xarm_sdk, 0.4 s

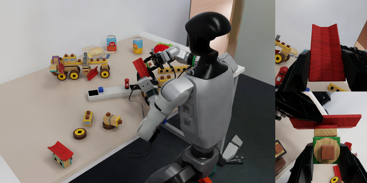R 330 -6 158, 11 97 -20, 60 9 79, 31. L 301 26 159, 83 -25 50, -51 -72 48, 44. Camera -525 738 754, 65 -54 -54, -64 -77 -1
right.set_servo_cartesian([330.5, -6.2, 158.0, 104.0, -35.1, 165.1])
right.set_gripper_position(319)
left.set_servo_cartesian([301.4, 26.2, 159.0, 43.7, -46.3, 110.2])
left.set_gripper_position(447)

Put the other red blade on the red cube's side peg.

right.set_servo_cartesian([326.8, -2.0, 163.4, 102.0, -34.2, 167.4])
right.set_gripper_position(175)
left.set_servo_cartesian([301.5, 23.2, 154.6, 44.4, -49.3, 109.9])
left.set_gripper_position(311)
